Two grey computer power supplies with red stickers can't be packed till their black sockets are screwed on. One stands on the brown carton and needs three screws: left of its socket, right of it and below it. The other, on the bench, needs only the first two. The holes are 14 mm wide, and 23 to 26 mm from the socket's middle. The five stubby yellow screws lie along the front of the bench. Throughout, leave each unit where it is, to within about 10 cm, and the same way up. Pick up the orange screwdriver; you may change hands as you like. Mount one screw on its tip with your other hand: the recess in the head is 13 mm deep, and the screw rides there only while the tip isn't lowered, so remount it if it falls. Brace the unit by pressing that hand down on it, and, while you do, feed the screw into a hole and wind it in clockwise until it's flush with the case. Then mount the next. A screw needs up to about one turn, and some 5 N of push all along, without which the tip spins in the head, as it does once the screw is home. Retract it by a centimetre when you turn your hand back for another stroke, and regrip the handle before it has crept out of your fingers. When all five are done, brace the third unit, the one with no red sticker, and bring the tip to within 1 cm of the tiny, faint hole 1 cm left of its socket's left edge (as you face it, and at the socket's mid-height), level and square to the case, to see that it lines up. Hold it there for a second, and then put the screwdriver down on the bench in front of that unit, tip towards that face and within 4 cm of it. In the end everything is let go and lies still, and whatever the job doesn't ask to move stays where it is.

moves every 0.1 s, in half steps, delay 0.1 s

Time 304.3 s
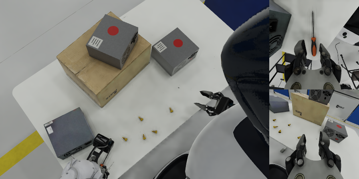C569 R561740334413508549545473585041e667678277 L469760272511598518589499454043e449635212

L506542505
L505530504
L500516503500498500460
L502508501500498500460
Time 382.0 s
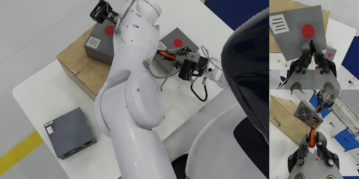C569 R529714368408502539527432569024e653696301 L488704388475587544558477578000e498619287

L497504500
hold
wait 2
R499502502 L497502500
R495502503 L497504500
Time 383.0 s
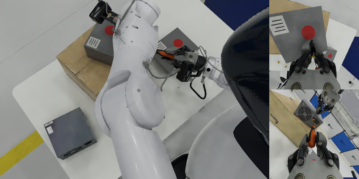C569 R528714369407502538525428565024e652696303 L487705389475586544558477578000e499620287

R482500509 L501504498
R484502507 L500506497
R491502505 L500506497
R492500504 L501504498
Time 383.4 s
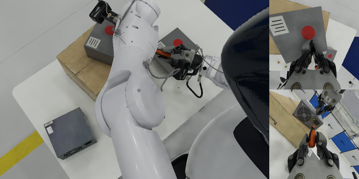C569 R525714370408502538525429565024e650697304 L487705389475586544558477578000e499620287

R488500505 L501504496
R486500504501502498490 L501504496
R487498503 L503504497
R493498502471502513490 L501504498
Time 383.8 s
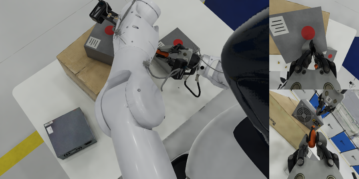C569 R523714371408502539525428565024e648699304 L487704389474586544558477578000e499620287

R497498500444502524490 L501504496
R499498502423502533490 L503504497
R499500502413502539490 L503504497
R499500502410502540490 L503504497
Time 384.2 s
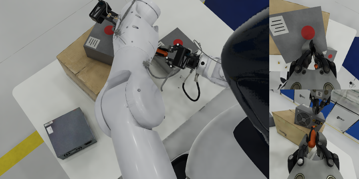C569 R521713370408502538536469588024e643701299 L487704389474586544558477578000e499620287

R500500503410502540490 L503504497
R500498503410502540490 L503504497
R500500503410502540490 L503504497
R499500502410502540490 L503504497
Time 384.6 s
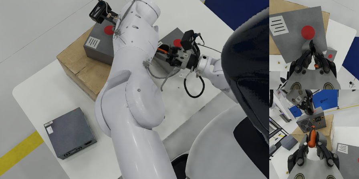C569 R521712369407501538535542584024e636703291 L487704389474586544558477578000e499620287

R499500502410502540490 L503504497
R499500502410502540490 L503504497
R500500503408502538490 L503504497
R500500503408502538490 L503504497
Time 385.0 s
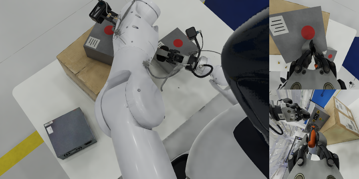C569 R521710369408500538514593535024e629704284 L487704389474586544558477578000e499620287

R500500503411502538490 L503504497
R499500502411502538490 L503504497
R499500502410502540490 L503504497
R499500502450502523490 L503504497
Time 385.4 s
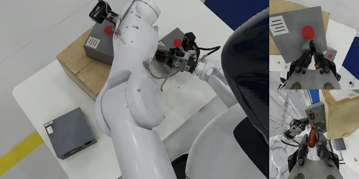C569 R521709370408500540486594468024e621704279 L487704389474586544558477578000e499620287

R500500503488502505490 L503504497
L503504497
L503504497
L503504497
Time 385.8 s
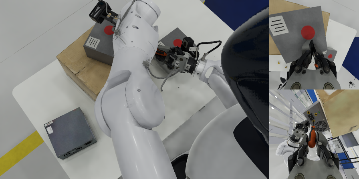C569 R521709371408500540480587456024e618704276 L487704389474586544558477578000e499620287

L503504497
L503504497
L503504497
L503504497
L503504497
L503504497
L503504497
L503504497
L503504497
L503504497
L503504497
L503504497
L503504497
L503504497
L503504497
L503504497
L503504497
L503504497
L503504497
L503504497
L503504497
R503500497 L503506497
R508500494 L503508497
R511502493502498501490 L503508497
R512502492 L503508497
R509502495529498487490 L503508497
R505502497557500475490e545502524 L503508497
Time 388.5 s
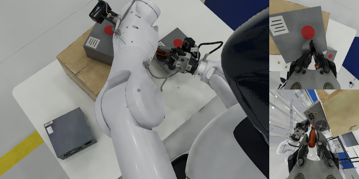C569 R522709370408499540481590460024e620704276 L487704389474586544558477578000e499620287

R504502495581498466490 L503508497
R504502495593498460490 L503508497
R503504497594498459490 L503508497
R501502496594498459490 L503508497
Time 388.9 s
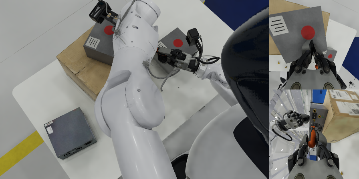C569 R522710369408499539507598519024e628704282 L487704389474586544558477578000e499620287

R501502496594498459490 L503508497
R501502496594498459490 L503508497
R501502496594498459490 L503508497
R503502497594498459490 L503508497
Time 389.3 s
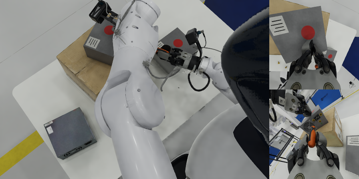C569 R522712369408500538532555577024e635703288 L487704389474586544558477578000e499620287

R503502497594498459490 L503508497
R501502496593498460490 L503508497
R496502499553498477490 L503508497
R489502501512498495490 L503508497
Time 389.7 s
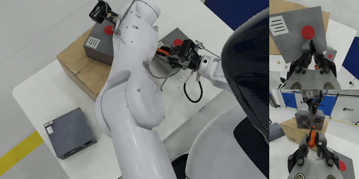C569 R522713369408501538538487592024e640702294 L487704389474586544558477578000e499620287

R492500504 L503508497
R492502504 L503508497
R490504502 L503508497
R493502502471500513490 L503508497
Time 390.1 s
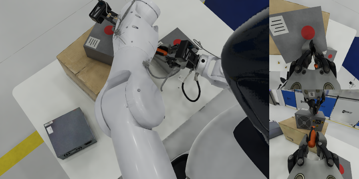C569 R521713370407501538537484592024e639703295 L487704389474586544558477578000e499620287

R497502500441500524490 L504508495
R498502499421500533490 L505508497
R498502499408500538490 L505508497
R498502499404500540490 L505508497
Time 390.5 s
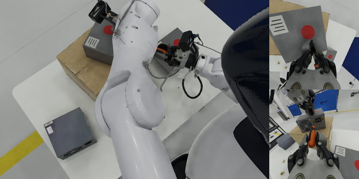C569 R520712370407500538535534587024e634704291 L486704389474586545558477578000e499620287

R498502499406500539490 L505508497
R498502499406500539490 L507508495
R498502499404500540490 L507508495
R498502499404500540490 L505508497
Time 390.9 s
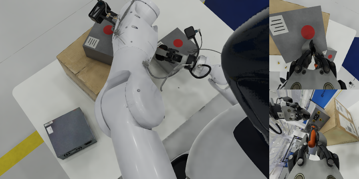C569 R520710370408499538516591539024e627705285 L486704389474586545558477578000e499620287

R498502499404500540490 L507508495
R498502499404502540490 L507508495
R498502499404502540490 L507508495
R498502499447500523490 L507508495
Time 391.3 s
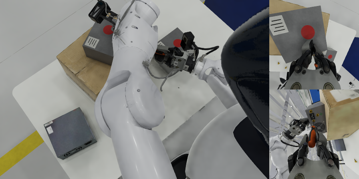C569 R520709371408499540486594468024e618704278 L486704389474586545558477578000e499620287

R498502499488500505490 L507508495
L507508495
L507508495
L507508495
L507508495
L507508495
L507508495
L507508495
L507508495
L507508495
L507508495
L507508495
R508502494 L507508495
R516502490 L507508495
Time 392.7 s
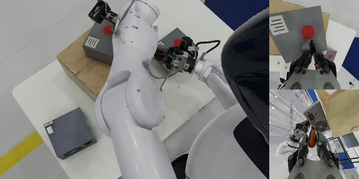C569 R520709371408499540480587456024e615704276 L486704389474586545558477578000e499620287

R527502486 L505500497
R537502484e541494488 L504490495
R531508484504500498490e543494492 L510474488
R521514484511502493490 L513458482499500502500
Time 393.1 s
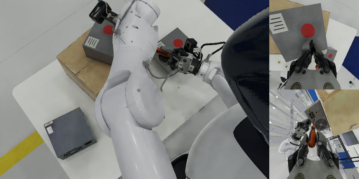C569 R525709369408498540479587456024e619703273 L488704388475587543558478578000e498619287

R520520475516502490490 L521458468499498502500
R527524471520504488490 L530468455497498500500
R523522475516504490490 L530480460
R525522474516504490490 L518494460497500500528
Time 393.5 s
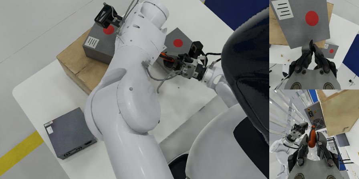C569 R529712365409498542483593468024e625701270 L493701379475588540557480580000e495611284

R529524472520504488490e537482481 L509510448497498500528
R527526471519504487490e535482483 L507514448497498500521
R527526471519502487490 L502520450496500499505e492474485
R527524471520502488490 L497526451497500497500e493476486
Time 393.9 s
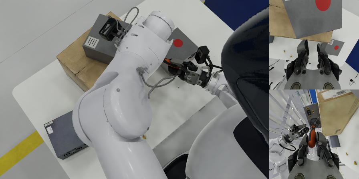C569 R534716360411499545490598482024e630698266 L497705368476590536556482581027e491607281

R529526472519504487490 L485530446496500502500
R517520480509502492490 L487514469
R518518478511502493490 L491514470499498502500
R523520475519504490490 L490524458500498500500
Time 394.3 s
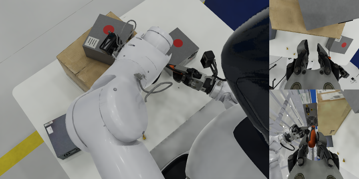C569 R538719355412498547496600495024e633695263 L497711358477592533556485581027e489605279

R530530470517504488490 L492534444496498499500e491490490
R518520481509502492490 L491518467e503488497
R518520481509504492490 L489516470
R525520476516504490490 L490524458499500502500
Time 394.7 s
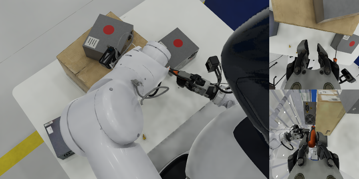C569 R541722351413498549502600507024e635692260 L496717349478593530555486582027e487604277

R530528470519504487490e519482487 L492536441493498499500
R520520483509504492490e518488494 L491518470
R517518480509502492490 L491520470
R522520477516502490490 L490528458500498500500
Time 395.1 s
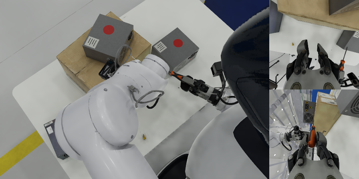C569 R545725347414497551508598518024e636690257 L496723340478594527555488583027e485605276

R529526472517504488490 L492538441494498498500
R520520483511504493490 L493520468
R518518484509504492490e515492497 L491520470497498500500
R522518479516504490490e520490498 L490528458
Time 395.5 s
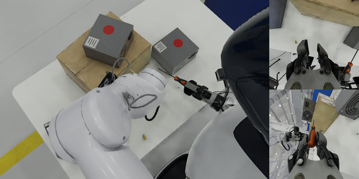C569 R549728343415496553514595529024e636688255 L495730330480595524554490584027e482606275

R526522469516502490490 L490538443496498499500
R517518480508500494490 L493522465
R518516484508502494490 L490520471499500502500
R521516481515504492490e520492504 L491528461499500502500
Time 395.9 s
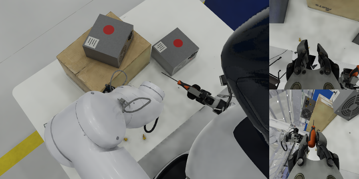C569 R552731339416495554519590538024e638686254 L495736321481596521553492584027e480609275

R526524478516504490490e529492506 L492540441494498501500
R515518479508498494490 L493522468e481520492
R514514483505500494490 L493522468498500499500e479522491
R518514481512502492490e522494505 L494532461498498499500
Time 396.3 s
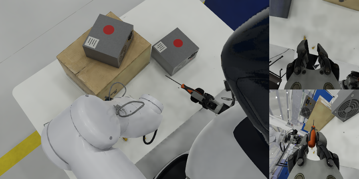C569 R555734336417494555524585546024e640686255 L494743311481596518553495585027e477613274

R522518479512504492490e529494511 L492538447496498499500
R513516482508500494490 L491522470
R510512485507500495490 L491522482497498500500
R512512486507502495490e527496515 L492526488
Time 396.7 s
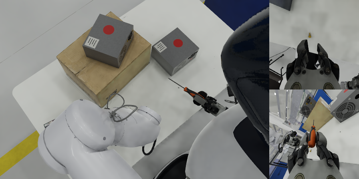C569 R558736334418493556529580553024e643685256 L494749303483597515552496585027e475618273

R513512487507502495490e536496522 L492528488499500502500
R510512482505498494490 L492524491
R509510486 L493518496500500500500
R508508491503500497490e523498516 L493512499
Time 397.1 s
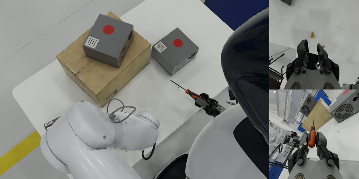C569 R559737332418492557532577556024e647685258 L494755299483598513552498585027e474622274

R506508492e526498522 L492510506
R506508489504498495490 L492510509
R508506491 L492512509500498503500
R509506492503500497490 L492512509e494516498
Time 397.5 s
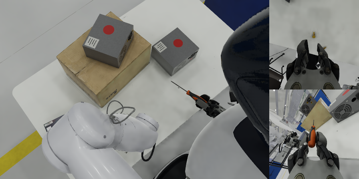C569 R560738331419491558533575558024e650684261 L494758298484598512552498586027e474624274

R508508491503500497490e520498517 L494508508e493514496
R505506494e519498518 L495502509
R502504494 L493498512
R503502497 L491496514
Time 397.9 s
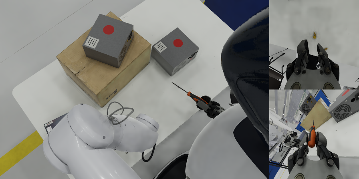C569 R561739330419492557534573559024e652684263 L494760297483598511551499586027e473627274

R504502498 L493496512
R504504498 L493496512
L493496512
L495496509
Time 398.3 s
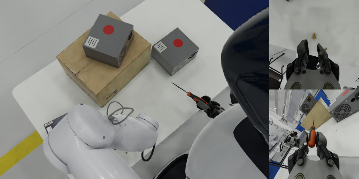C569 R561739330418492557534573559024e652684263 L493760298483598511551499586027e473627274

L496498505
L496498505
L497498503
hold
